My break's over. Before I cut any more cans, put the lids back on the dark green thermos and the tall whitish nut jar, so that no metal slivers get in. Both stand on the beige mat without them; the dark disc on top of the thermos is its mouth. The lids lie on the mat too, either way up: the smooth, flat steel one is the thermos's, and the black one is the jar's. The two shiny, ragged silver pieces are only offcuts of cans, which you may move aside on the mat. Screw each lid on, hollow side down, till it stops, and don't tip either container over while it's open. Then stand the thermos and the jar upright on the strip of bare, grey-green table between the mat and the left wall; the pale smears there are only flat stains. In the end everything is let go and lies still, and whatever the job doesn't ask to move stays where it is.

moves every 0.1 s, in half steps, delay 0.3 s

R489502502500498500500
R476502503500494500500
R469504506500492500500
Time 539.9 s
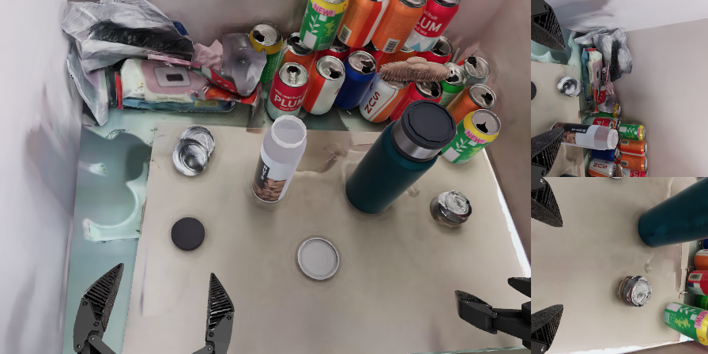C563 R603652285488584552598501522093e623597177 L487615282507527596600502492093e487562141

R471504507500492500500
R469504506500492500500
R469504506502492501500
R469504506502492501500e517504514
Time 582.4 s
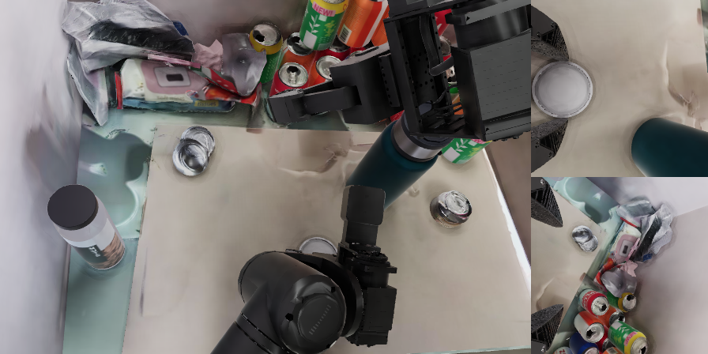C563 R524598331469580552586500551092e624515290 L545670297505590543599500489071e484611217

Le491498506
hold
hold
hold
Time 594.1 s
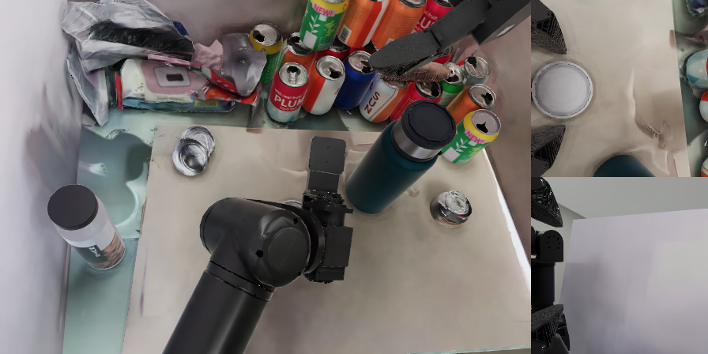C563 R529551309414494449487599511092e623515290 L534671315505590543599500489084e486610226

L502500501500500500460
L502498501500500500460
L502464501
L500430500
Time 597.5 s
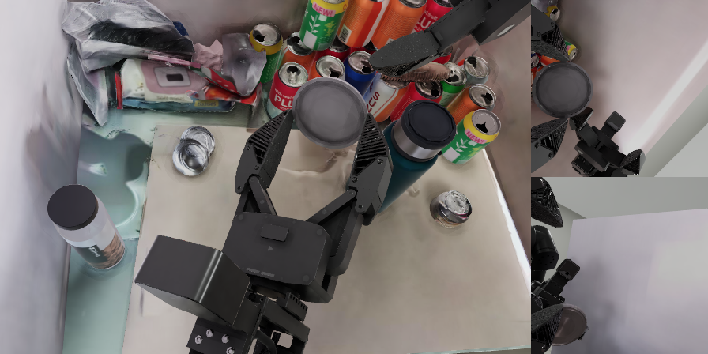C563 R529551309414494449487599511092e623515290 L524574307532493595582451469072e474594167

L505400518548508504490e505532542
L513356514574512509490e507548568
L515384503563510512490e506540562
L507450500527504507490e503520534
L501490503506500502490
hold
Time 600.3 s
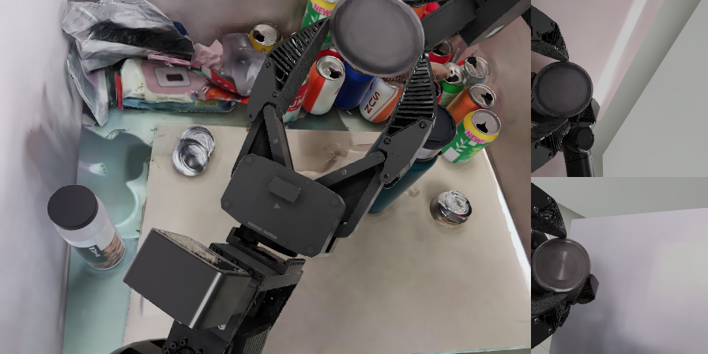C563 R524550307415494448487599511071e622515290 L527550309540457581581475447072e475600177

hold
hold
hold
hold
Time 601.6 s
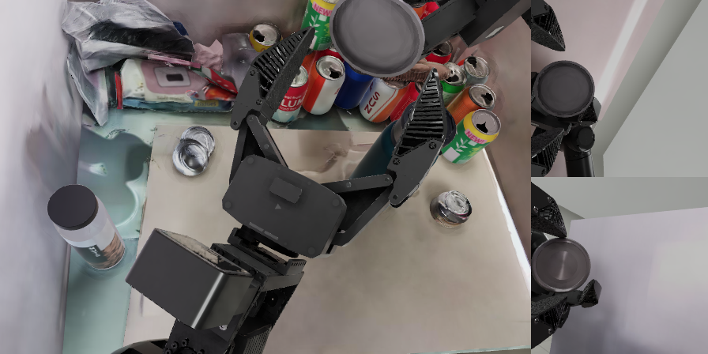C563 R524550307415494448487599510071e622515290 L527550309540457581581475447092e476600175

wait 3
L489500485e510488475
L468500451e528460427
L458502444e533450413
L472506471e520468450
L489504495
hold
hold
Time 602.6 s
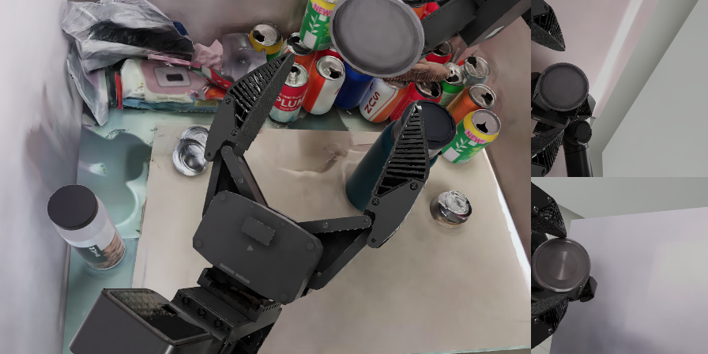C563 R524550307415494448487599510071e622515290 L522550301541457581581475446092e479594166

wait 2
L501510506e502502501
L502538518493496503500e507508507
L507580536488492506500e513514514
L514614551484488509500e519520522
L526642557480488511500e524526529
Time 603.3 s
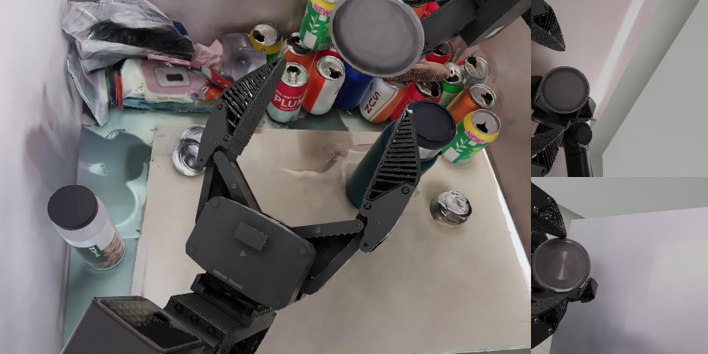C563 R524550307415494448487599510071e622515290 L521551301540458581581475447092e480594165

L543660554480490515500e528528534
L562670548478492519500e530528538
L582672537478496521500e532528542
L598664524482502522500e533528544
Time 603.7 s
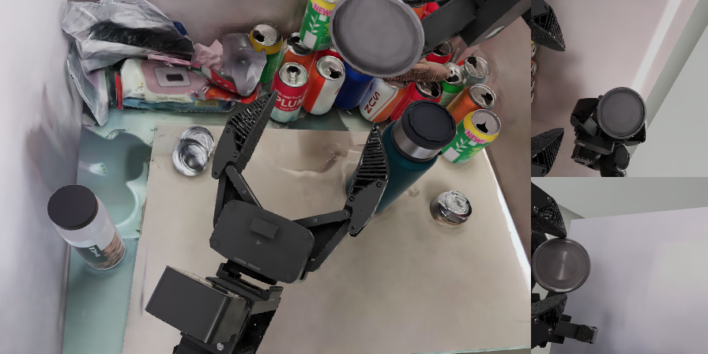C563 R524550307415494448487599510071e622515290 L525575311536470589587477457092e484598169

L609652512486506524500e531524543
L611636501489508524500e529522542
L606612491491510520500e527518538
L594590487493510517500e522514532
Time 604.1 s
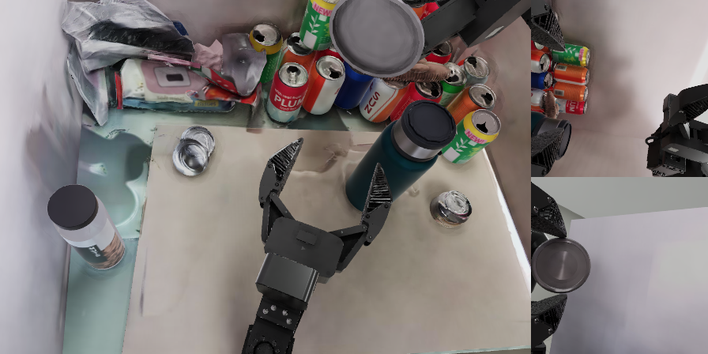C563 R524550307415494448487599510071e622515290 L540608317537488592592487462092e490603177

L573564485497510515500e516510526
L546538490499506509500e510506517
L519516496e504502508
L507504500
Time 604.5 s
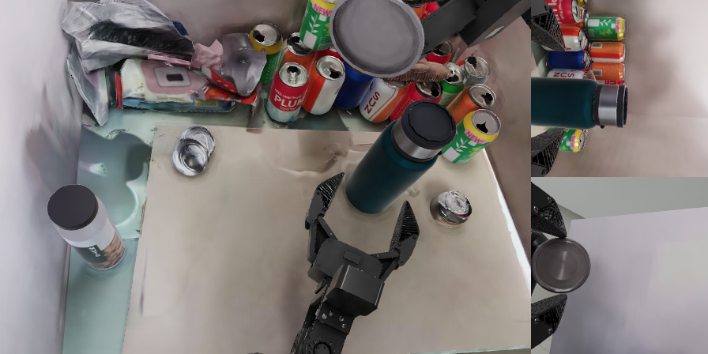C563 R524550307415494448487599510071e622515290 L559629316543499590590498457092e495606183

hold
hold
hold
L516500526
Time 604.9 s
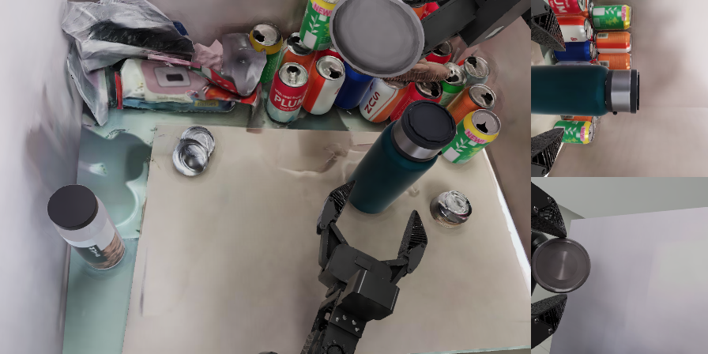C563 R524550307415494448487599510071e622515290 L563632315544501590590500456092e496607186

L530500552500502500500
L533494564e494522576
L523498545e476516563
L523498533
L523504530
L517500531500502500500e485508550
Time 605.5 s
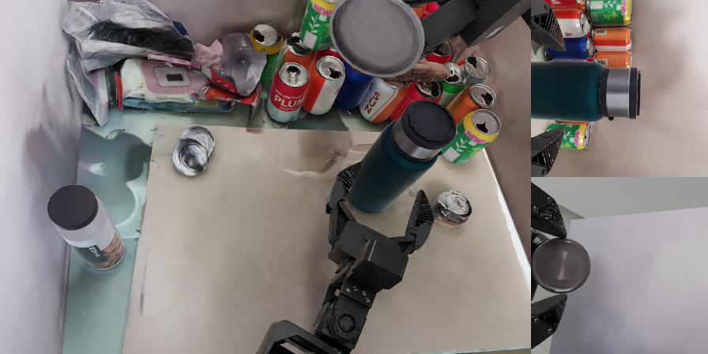C563 R524550307415494448487599510071e622515290 L567632324544500590590499456092e497609194

L513500526e472506551
L514500519
L514500515
L508502513e481500535
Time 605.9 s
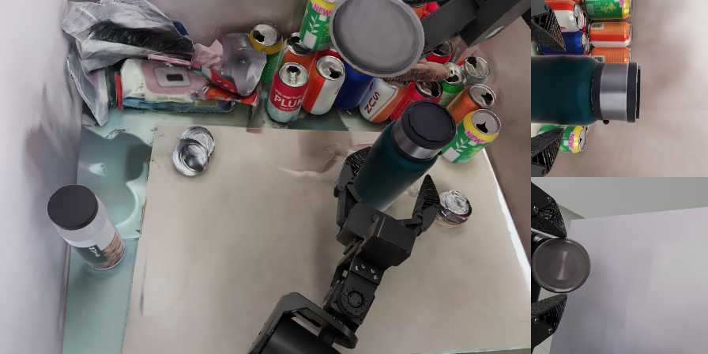C563 R524550307415494448487599510071e622515290 L571632330545500589589499455092e495611203

L508502513e472500541
L511502512
L512502511
L504502508e482498529
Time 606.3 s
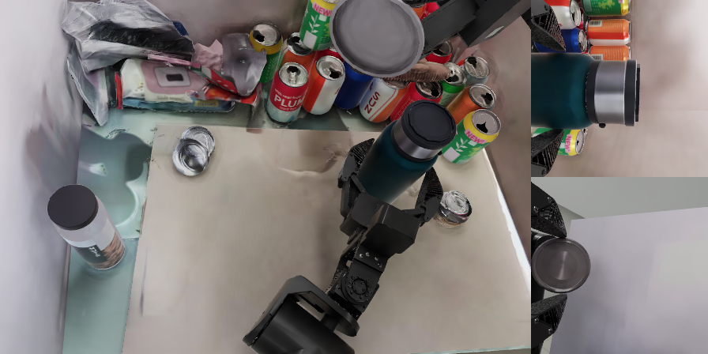C563 R524550307415494448487599510071e622515290 L572632334545501589589499455092e492611210

Le480498522
hold
L502502497500502500460
L500500500500502500460
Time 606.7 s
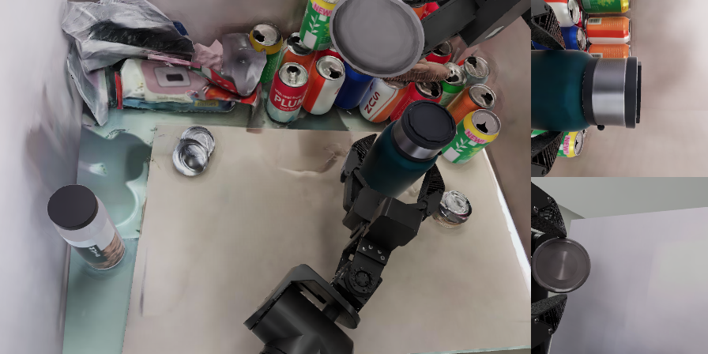C563 R524550307415494448487599510071e622515290 L574632336545501589589499455092e490611215

L500502500500502500460
L500502500500500500460
L500502500500500500460
L500502500500500500460
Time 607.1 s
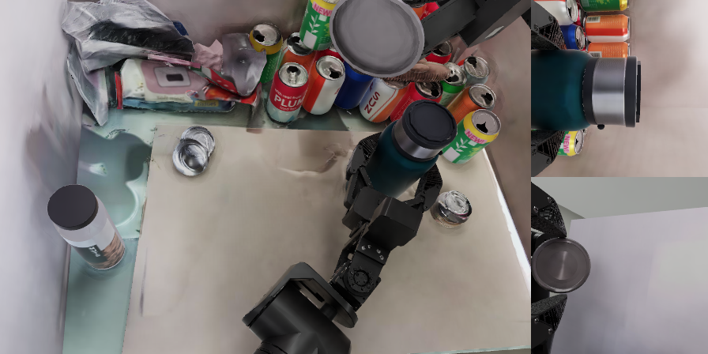C563 R524550307415494448487599510071e622515290 L574632336546500589589499454080e488611216

hold
hold
hold
hold
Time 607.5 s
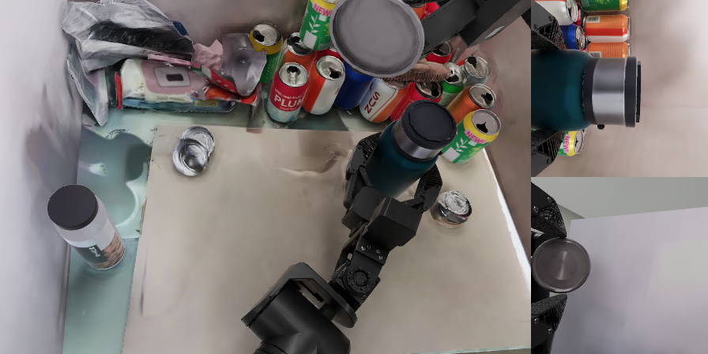C563 R524550307415494448487599510071e622515290 L574632336546500589589499454080e488611216

L500490500e496500499
L500466500e489500495
L500454500e487500494
L500458500e493500495
L499474502
L497488501
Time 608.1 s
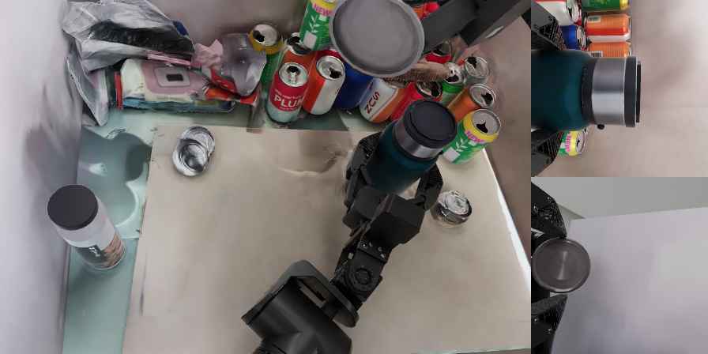C563 R524550307415494449487599510071e622515290 L574631335546502589589500454080e487611216

L499486502
L499484502
L499486502
L499488502
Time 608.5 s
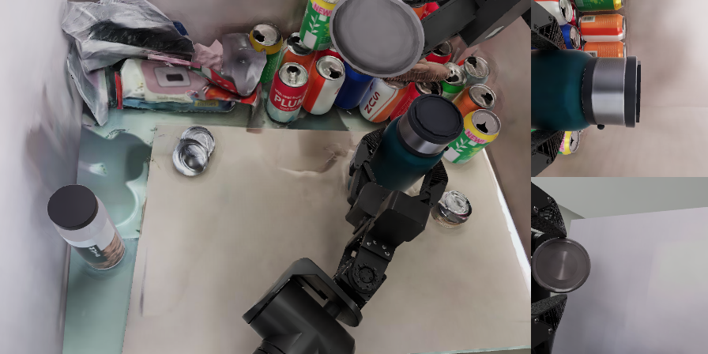C563 R524550307415494449487599510071e622515290 L574628335546502589589500454080e487611215

L499490502
L502490501
L500492500
L500494500
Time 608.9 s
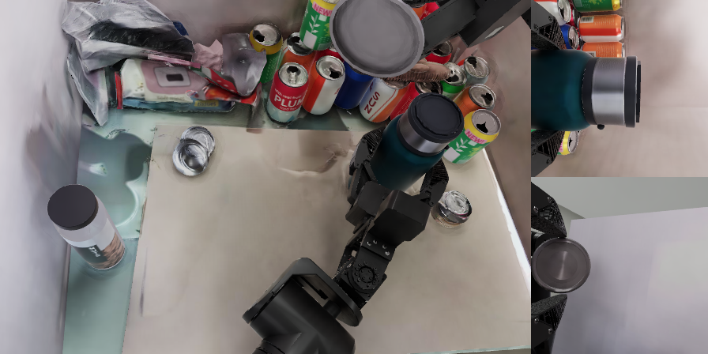C563 R524550307415494449487599510071e622515290 L574627335546501589589500454080e487611215

L500494500
L500496500
L502496501
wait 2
L477496501500494500490e498500489
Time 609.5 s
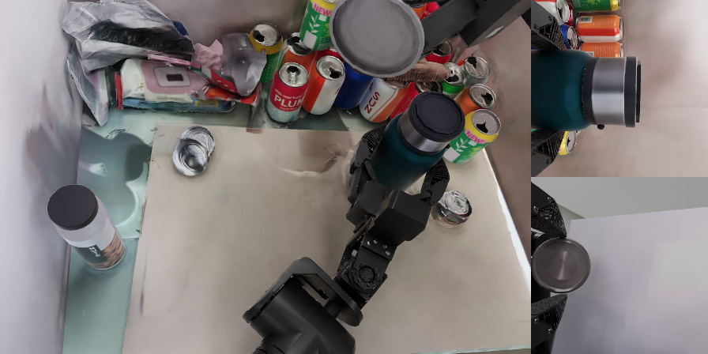C563 R524550307415494449487599510071e622515290 L574627335546501589589499454080e487611215

L417494504499478497490e495500455
L345494500499462497490e490496416
L297500489498452499490e488490394
L297502477499452502490e486484400
L359500476499468504490e492486431
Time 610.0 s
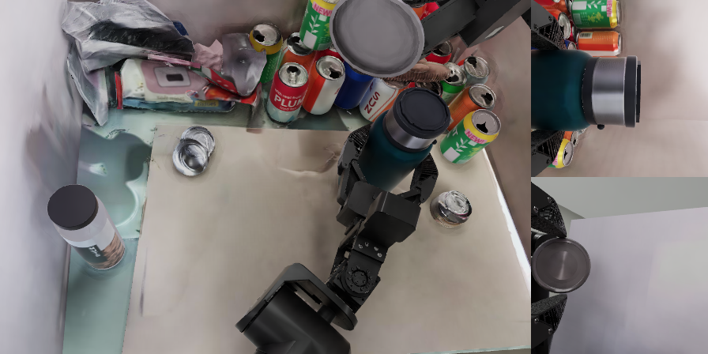C563 R524550307415494449487599510071e622515290 L564625336537500593593499463080e486611210

L440500485501488503490e496492468
L488498496
hold
hold
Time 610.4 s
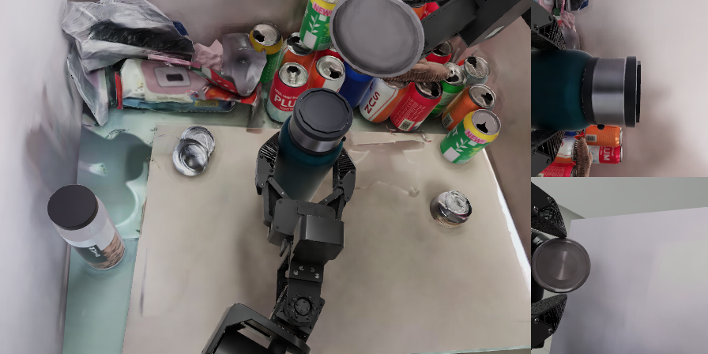C563 R524550307415494449487599510071e622515290 L531626333512501599599500488080e484609194

hold
L502516501e504502505
L503544507e509504516
L502552508e510506521
L501532506e505504513
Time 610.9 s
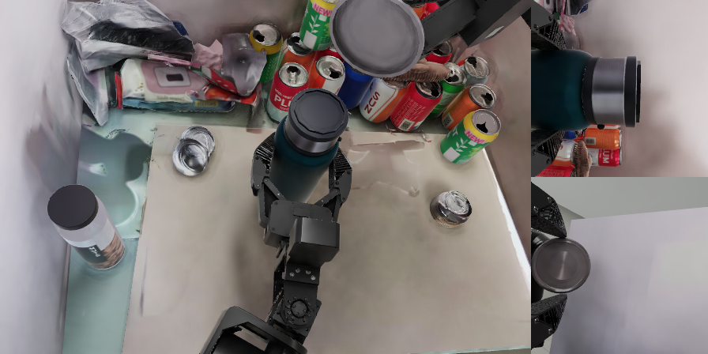C563 R524550307415494449487599510071e622515290 L530626332511500599599500489080e484609193

L503506502
L503506499
L503506499
L503506499
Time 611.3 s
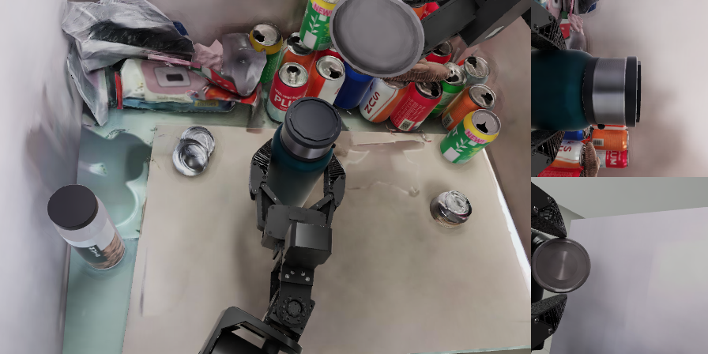C563 R524550307415494449487599510071e622515290 L530632334511500599599500489080e485609196

L503506499
L503506499
L501506498
L501506498
L501506498
L501506498
L501504498
L501504498
L501504498
R500506500503500499490e500502500 L501504498
R498522506511500498490e497500501 L501504498
R498544511521500495490e492500502 L501504498
R497562515528498490490e487498501 L501504498
R499578523538496487490e484496501 L501504498
R502588533546496486490e482494502 L501504498
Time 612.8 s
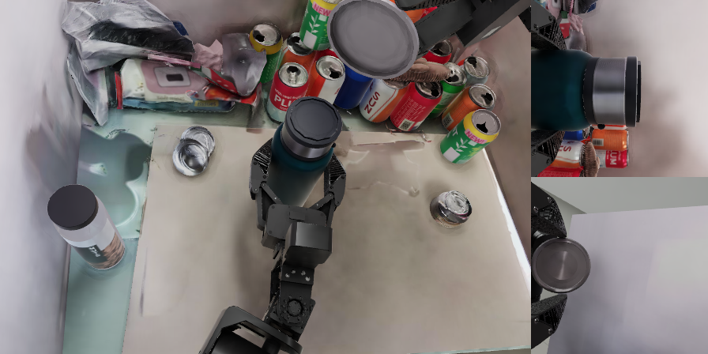C563 R524553308414497449488598516071e622515290 L530632334511500599599500489080e486609196

R507594539553492483490e480492501 L501504498
R512594542557488484490e478492500
R513588548561484486490e477492501
R519584550563478485490e476492500
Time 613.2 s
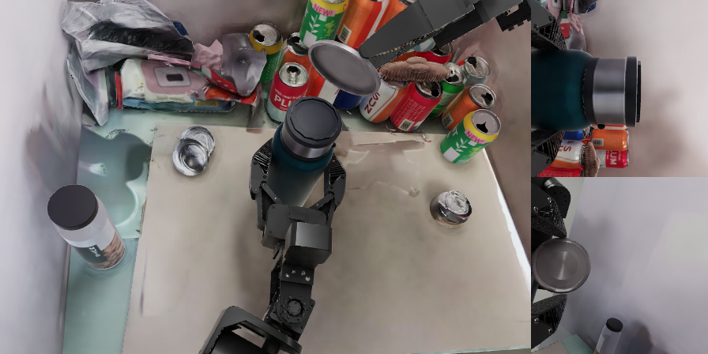C563 R525570314416520449495590544071e619515290 L530632334511500599599500489080e486609196

R519574550562474487490e474492499
R519562547561470489490e474492499
R520554541558464489490e474492499
R518544534555460491490e474492499
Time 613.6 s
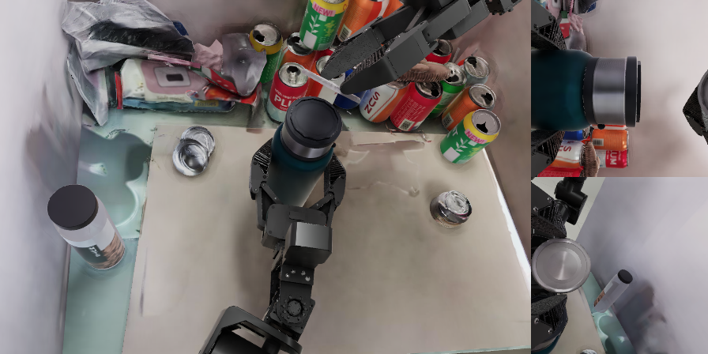C563 R528588324426550454494562578071e615514291 L530632334511500599599500489080e486609196

R516538526549460492490e475492497
R517532517543460493490e478490497
R516524509538460494490e480492498
R515520503532462493490e482494498
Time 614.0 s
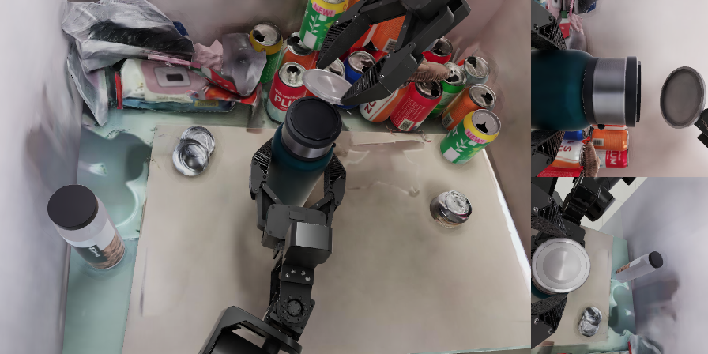C563 R531598331441571462473527592071e610512291 L530632334511500599599500489080e486609196

R514516497523466494490e484494499
R511512495518472495490e487496498
R511512498514480497490e489496498
R504504498508488498490e494496498
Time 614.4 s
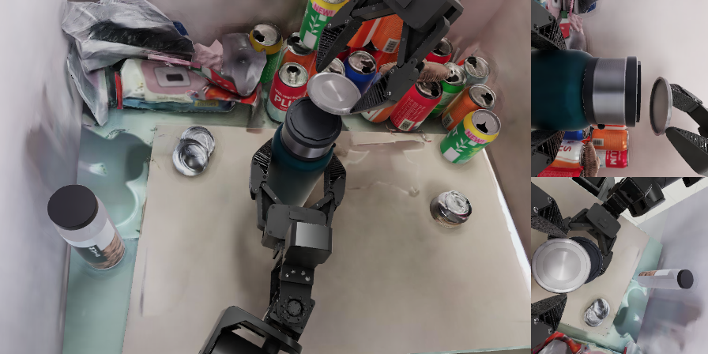C563 R535603333454582467448506585071e606511290 L530632334511500599599500489080e486609196

R504502498e497498498
R498498499
hold
hold
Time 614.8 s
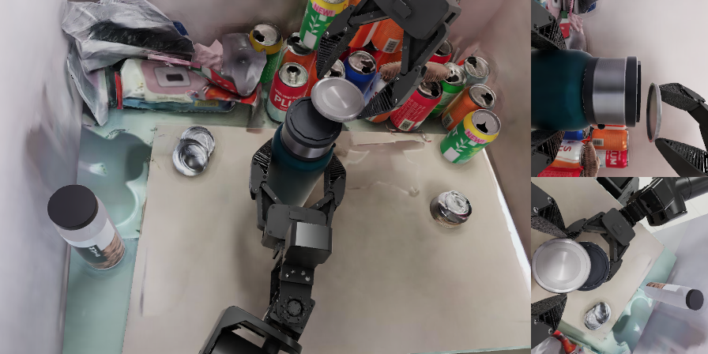C563 R536605332460586468438500578071e604511290 L530632334511500599599500489080e486609196

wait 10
R493506495
R487510491
R485510487
R490508490e521514505
R490506490e525514505
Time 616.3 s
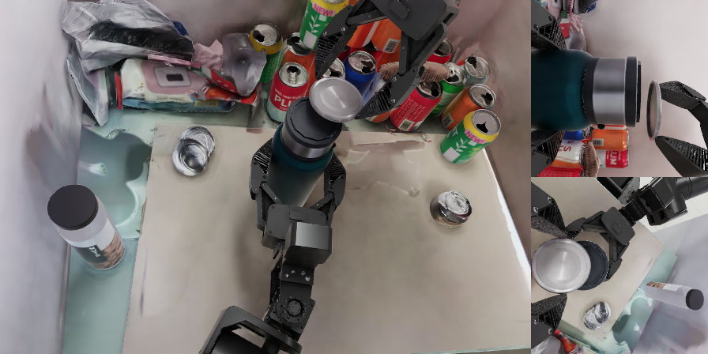C563 R535605332460586468438500578071e604511290 L530632334511500599599500489080e486609196

R483502486
R485506487
R491508492501500498490
R493508493e515510503
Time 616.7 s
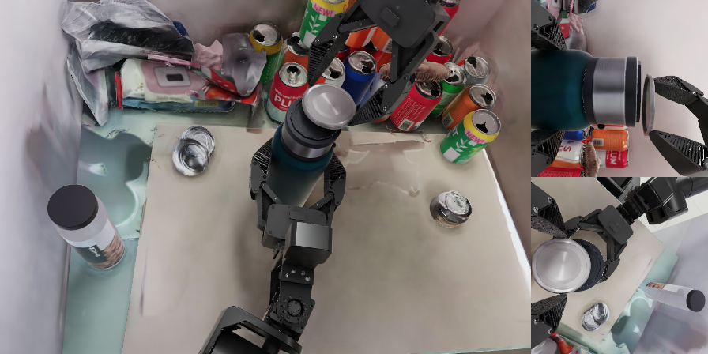C563 R533607330460586469438500578071e606512290 L530632334511500599599500489080e486609196

R494504491e521514505
R490502490
R491502489
R495504494
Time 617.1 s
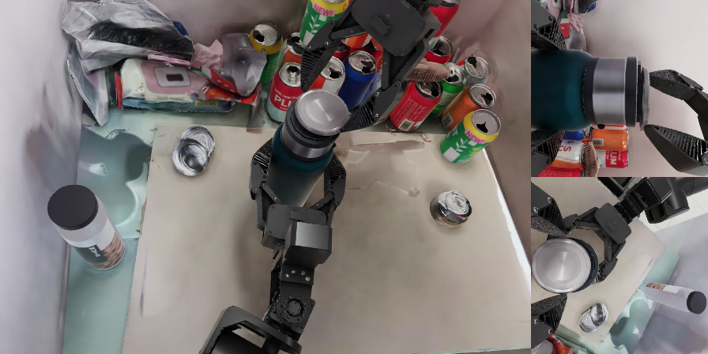C563 R532608329462587470437500578071e606513291 L530632334511500599599500489080e486609196

R493502493e512512504
R493502493e517514504
R491500492
R494502491
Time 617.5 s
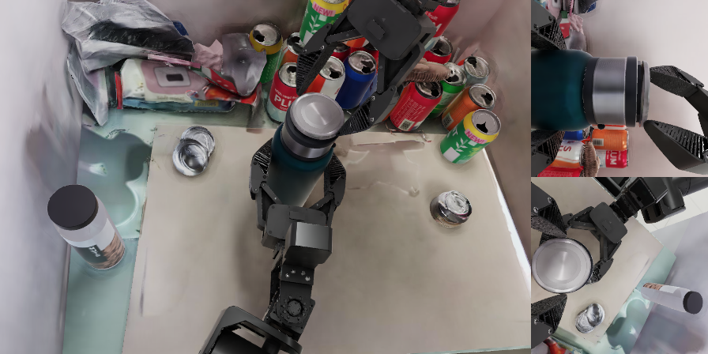C563 R530608327461587469437500578071e608514291 L530632334511500599599500489080e486609196

R495500494501500498490
R495500497503500495490
R496500495505500493490e504502501
R496500495506498495490e509504501
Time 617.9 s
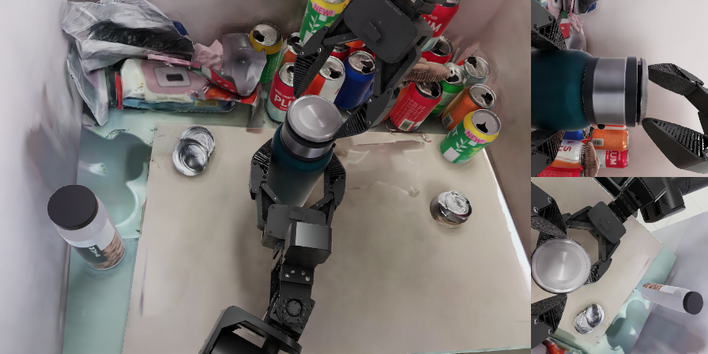C563 R529609327461587470438500578071e609515291 L530632334511500599599500489080e485609196

R498500496504498498490
R498500499502500497490
R500500500
hold
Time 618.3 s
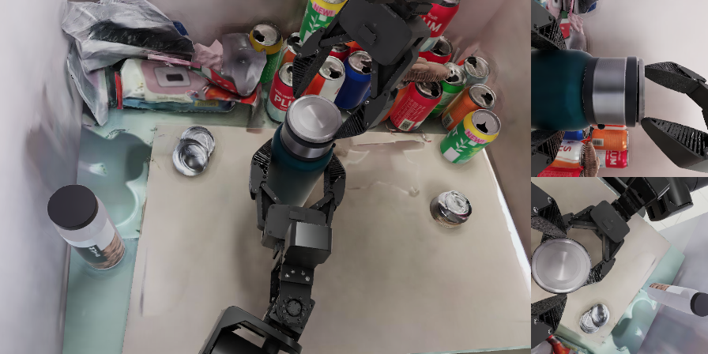C563 R529609327466590473438499578071e609515291 L530632334511500599599500489080e485609196

R499504497e515522506
R499506497498500503490e517528507
R497504498497500505490
hold
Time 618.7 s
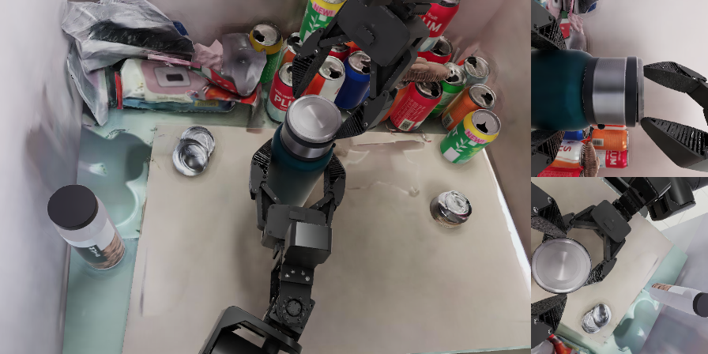C563 R530609327467591474438500578071e609514291 L530632334511500599599500489080e485609196

hold
hold
hold
hold
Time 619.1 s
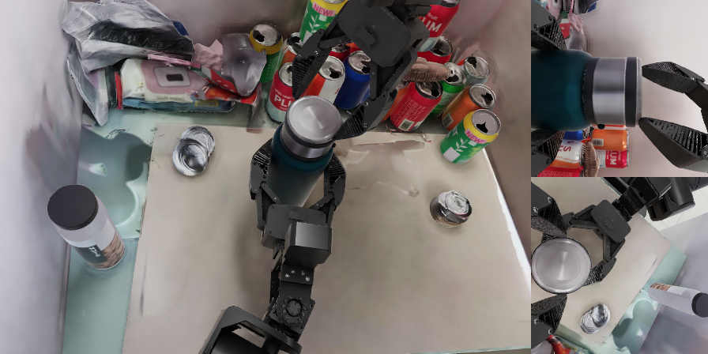C563 R529610327466590473438499578071e612517292 L530632334511500599599500489080e485609196

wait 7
R500502500500506500490
R500502500500512500490
R500500500500516500490
R500500500500518500490
R500500500500518500490e520502499
R500500500500518500490e520504499
R500500500499520502490
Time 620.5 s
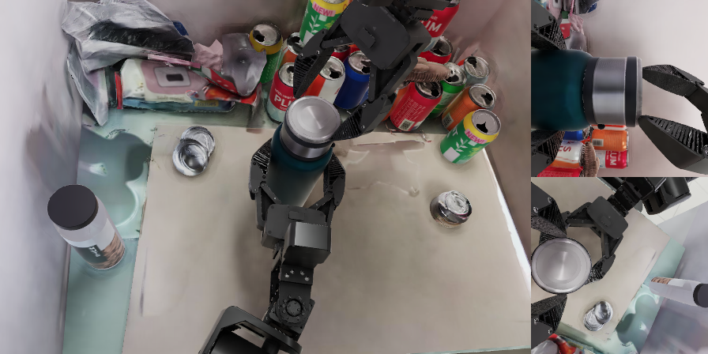C563 R529610327463590476445500583071e613516291 L530632334511500599599499489080e485609196

R500500500499522502490
R500500500500522500490
R500500500500524500490
R500500500500526500490
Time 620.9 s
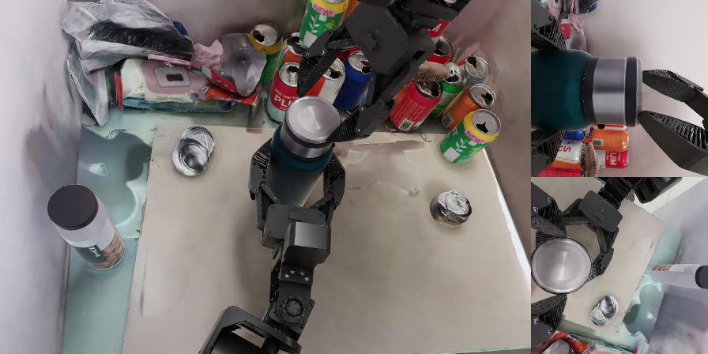C563 R529610327460590481457500590071e616515291 L530632334511500599599499489080e485609196

R502500501500526500490
R502500501500526500490
R502500501500528500490
R502500501500530500490
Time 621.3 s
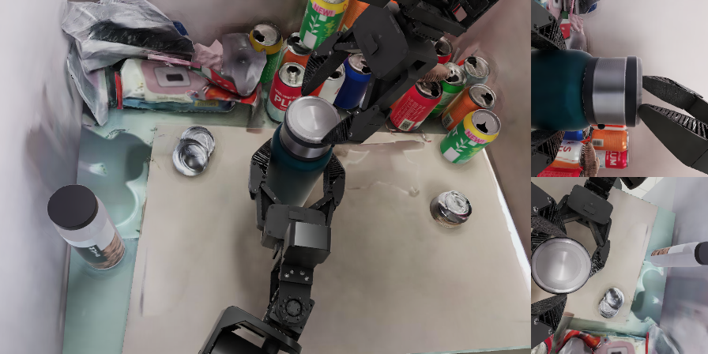C563 R529610327457590488474500596072e619514290 L530632334511500599599499489080e485609196

R502500501500530500490
R502498501501530498490
R502498501500532500490
R502498501500534500490e512512501
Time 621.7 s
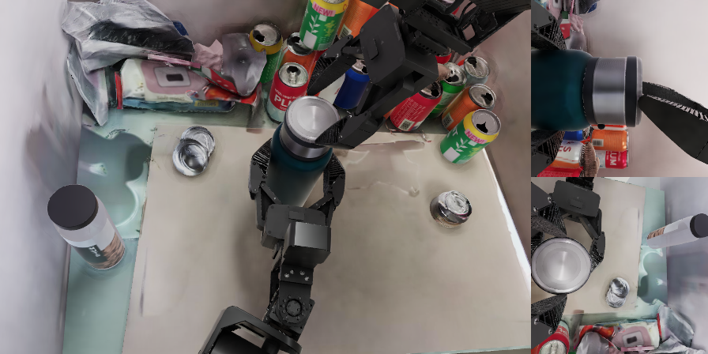C563 R529610327456590497494500600072e621513290 L530632334511500599599499489080e485609196

R502498501500534500490
R499498502500536500490
R501498503500536500490
R501498503499536502490
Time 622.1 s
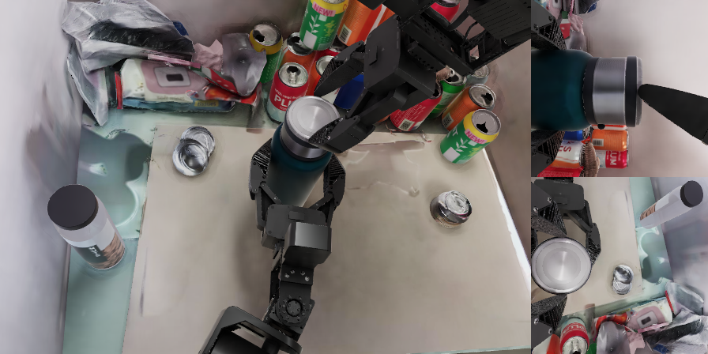C563 R529610328457590508519500598071e622514290 L530632334511500599599500489080e485609196

R502498501499536502490
R502498501500536500490
R501498503502538501490
R501498503502538501490
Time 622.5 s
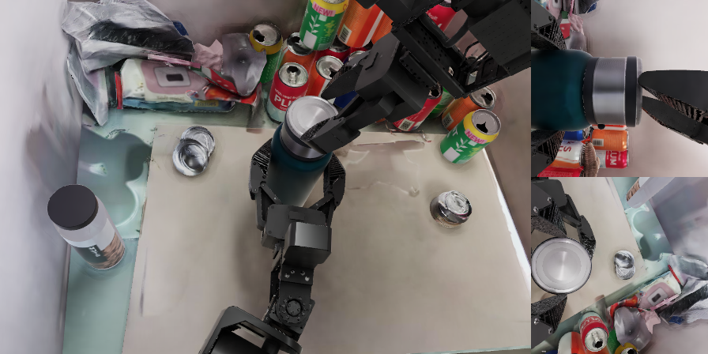C563 R529610328461590519544500590071e623516290 L530632334511500599599500489080e485609196

R501498503499538502490
R501498503499540502490
R501496503500540500490
R501496503500538500490
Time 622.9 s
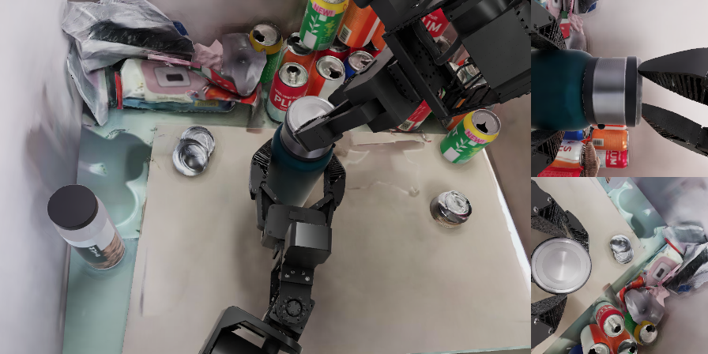C563 R529610328468590529567500574071e623518290 L530632334511500599599500489080e485609196

R500496500502536501490
R498498499501520503490
Re497492498
Re497490498
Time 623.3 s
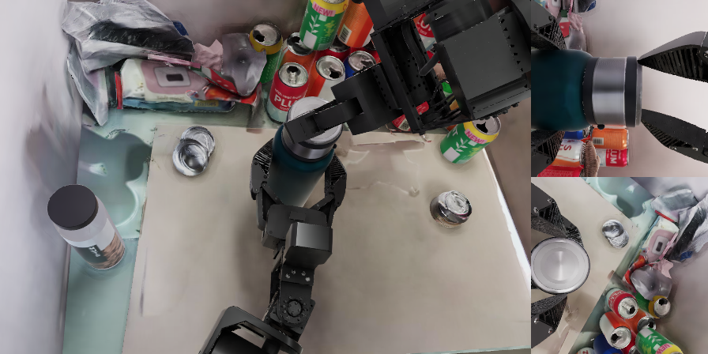C563 R530610329478590537585499553070e622519291 L531632334512500599599500488080e485609196

hold
hold
hold
R500498500500500500523
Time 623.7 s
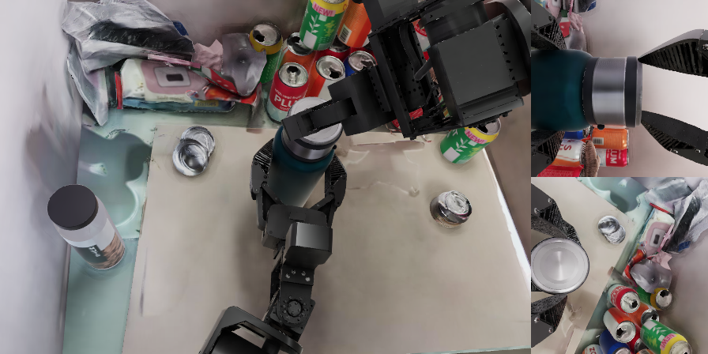C563 R530610329479590539588500548070e622519291 L531632334512500599599500488080e485609196

R500498500500500500523
R500498500500500500520
R500500500500500500509
hold
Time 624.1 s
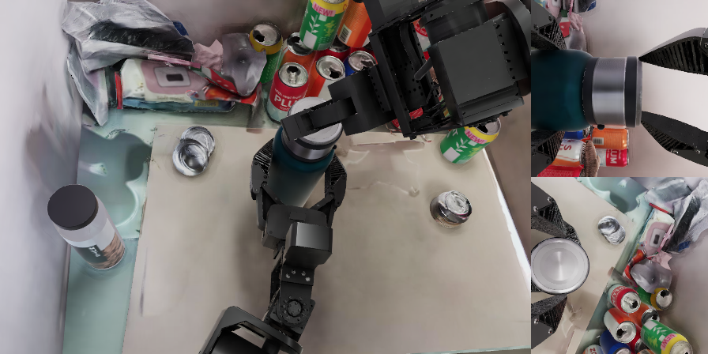C563 R530610329479590538588500548077e622519291 L531632334512500599599500488080e485609196

hold
hold
hold
hold
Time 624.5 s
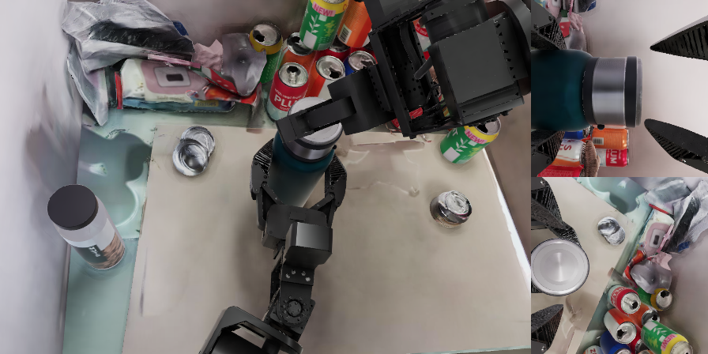C563 R530610329479590538588501548092e622518291 L531632334512500599599500488080e485609196

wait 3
R501452506e503482495
R501358506e513452485
R496320509e516442480
R490386510505500506500e509464487
R496470502
hold
hold
